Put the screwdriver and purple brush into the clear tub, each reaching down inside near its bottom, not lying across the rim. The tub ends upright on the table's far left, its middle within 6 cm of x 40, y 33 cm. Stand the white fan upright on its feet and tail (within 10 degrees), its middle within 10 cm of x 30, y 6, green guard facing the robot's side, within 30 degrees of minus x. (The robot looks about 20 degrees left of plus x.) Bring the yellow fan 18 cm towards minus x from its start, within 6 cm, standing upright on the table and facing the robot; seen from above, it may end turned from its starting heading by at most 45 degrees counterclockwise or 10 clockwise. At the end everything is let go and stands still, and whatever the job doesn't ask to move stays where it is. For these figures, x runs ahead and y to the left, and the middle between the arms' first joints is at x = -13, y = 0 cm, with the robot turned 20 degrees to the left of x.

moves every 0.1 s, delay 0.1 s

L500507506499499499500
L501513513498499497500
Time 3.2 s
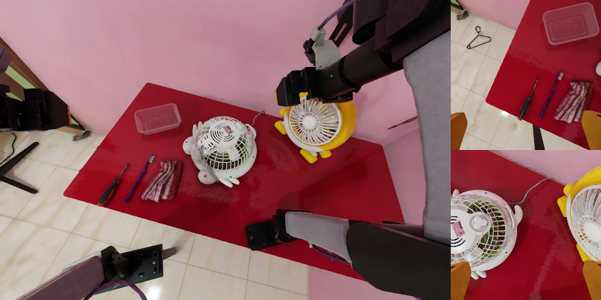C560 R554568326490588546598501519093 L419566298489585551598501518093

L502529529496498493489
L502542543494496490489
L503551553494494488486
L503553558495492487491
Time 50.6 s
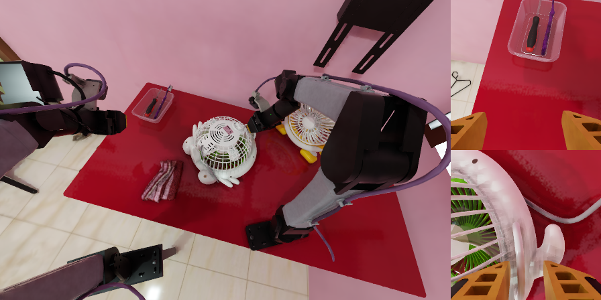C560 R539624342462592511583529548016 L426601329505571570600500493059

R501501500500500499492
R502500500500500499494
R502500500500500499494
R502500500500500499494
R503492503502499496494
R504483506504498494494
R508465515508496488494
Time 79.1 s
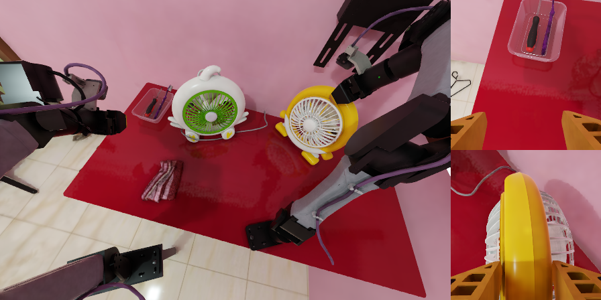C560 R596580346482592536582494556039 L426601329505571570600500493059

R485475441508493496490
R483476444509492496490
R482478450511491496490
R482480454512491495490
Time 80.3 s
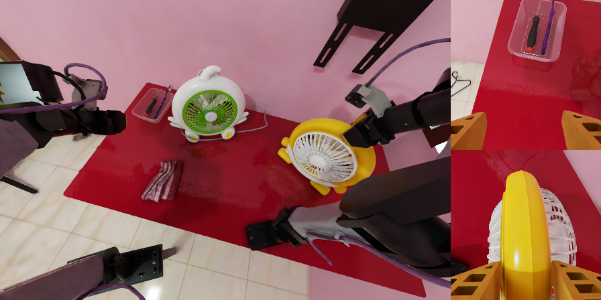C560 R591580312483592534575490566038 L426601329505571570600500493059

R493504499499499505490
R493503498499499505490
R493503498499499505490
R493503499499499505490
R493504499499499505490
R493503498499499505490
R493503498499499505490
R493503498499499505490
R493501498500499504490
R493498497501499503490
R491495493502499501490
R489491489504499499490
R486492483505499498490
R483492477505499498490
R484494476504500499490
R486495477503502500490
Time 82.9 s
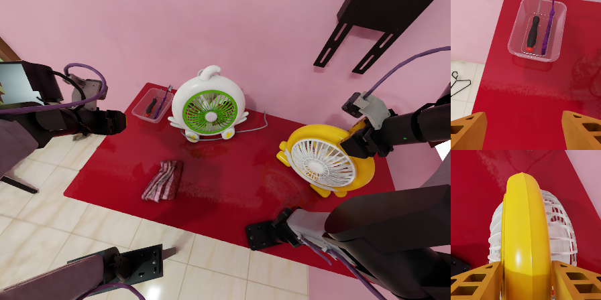C560 R586579306483590539571484568038 L426601329505571570600500493059

R493503490496503504490
R493503490496503504490
R496503492496503504490
R498504495496503504490
R501504498495503505490
R504504501495503505490
R506504504495503505490
R507504505496503505490
R508504506497503504514
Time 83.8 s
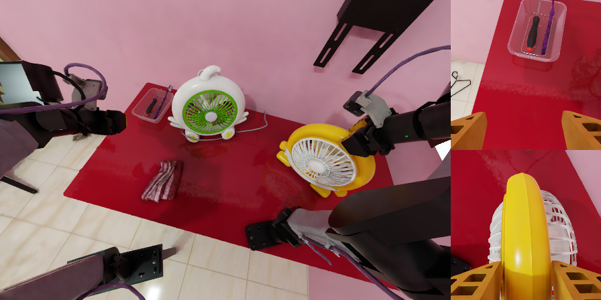C560 R587579307482591538571486568038 L426601329505571570600500493059

R510504508497503504500
R511504509497503503511
R510502508497503503500
R506501504496503503509
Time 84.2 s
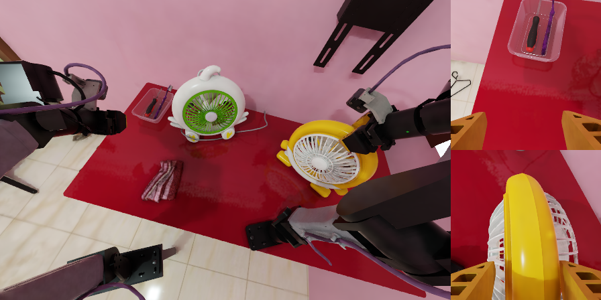C560 R591580311480590538572487568050 L426601329505571570600500493059

R504500503496503503509
R505499503496503503516
R505498504496503503511
R506497504497503503515
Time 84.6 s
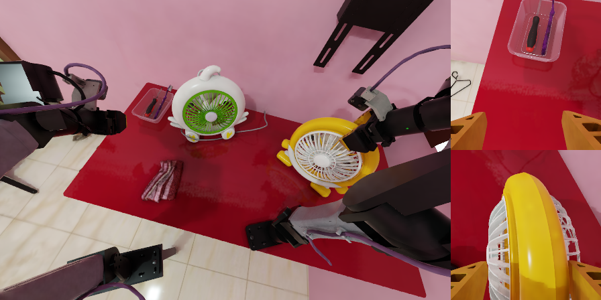C560 R593582314479590538572488568063 L426601329505571570600500493059

R505495504498502502509
R502489501500502500505
R499484499503502498500
R496473496508502495500
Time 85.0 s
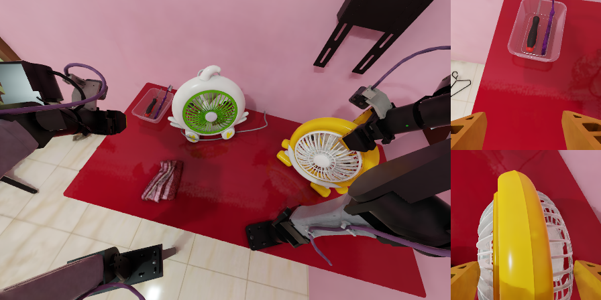C560 R596583316477591536573491568077 L426601329505571570600500493059

R495464495513502492500
R495452497518502489500
R497444501521501487500
R500450505518500489500
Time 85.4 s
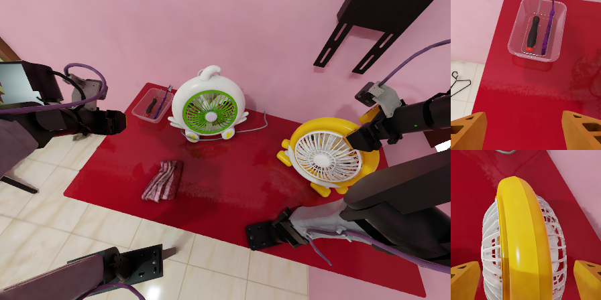C560 R595577314482588543573483566077 L426601329505571570600500493059

R502460507514500491500
R502473506510500494500
R501481504507500495500
R500484503506500496500
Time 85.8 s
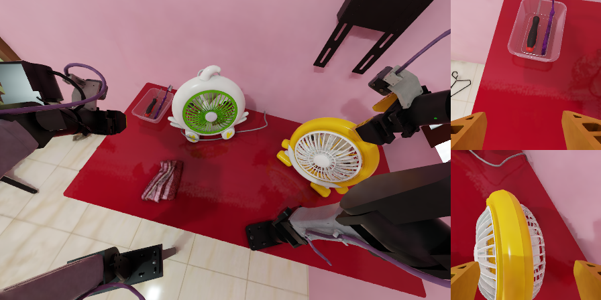C560 R595568315487585552572472563077 L426601329505571570600500493059

R501485503506500496500
R501485503506500496500
R501485503506500496500
R501486502505500496500
R501490501504501496500
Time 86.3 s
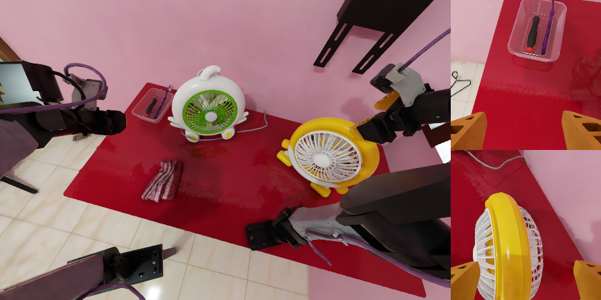C560 R595567316487584553572471563077 L426601329505571570600500493059

R501493501503501497500
R501496501
R502498502
R503500502
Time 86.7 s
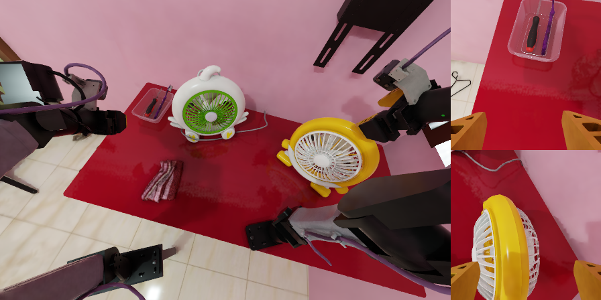C560 R595565315489583555571467562077 L426601329505571570600500493059

R502501502
R502501502
R502501502
R502501502
R502501501
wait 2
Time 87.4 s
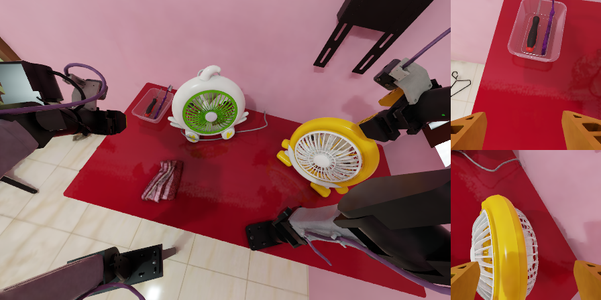C560 R595564316490582556571466562077 L426601329505571570600500493059

hold
hold
hold
hold
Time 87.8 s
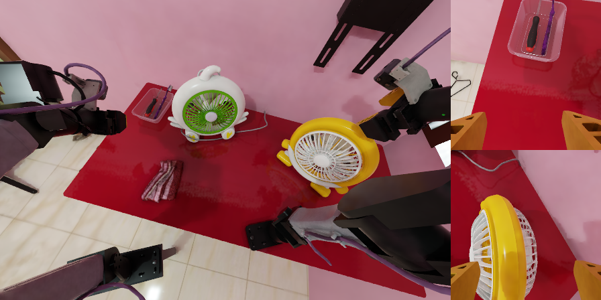C560 R595564316490582556571466562077 L426601329505571570600500493059

hold
hold
hold
hold
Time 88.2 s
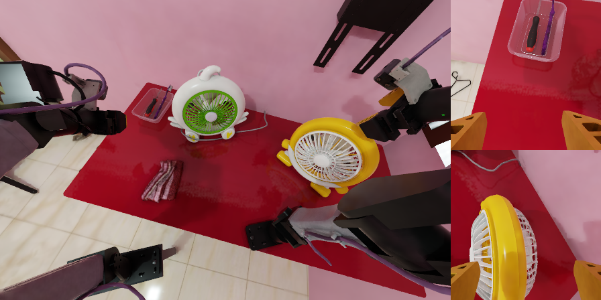C560 R595564316490582556571466562077 L426601329505571570600500493059

hold
hold
hold
hold
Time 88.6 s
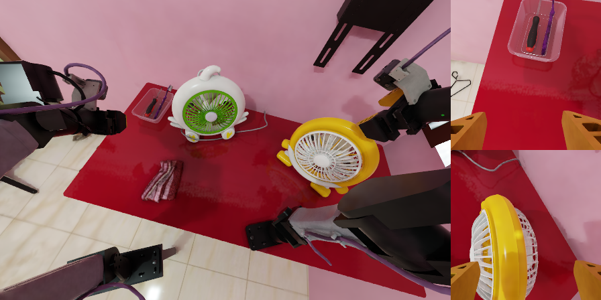C560 R595565316490582556571467562077 L426601329505571570600500493059

done
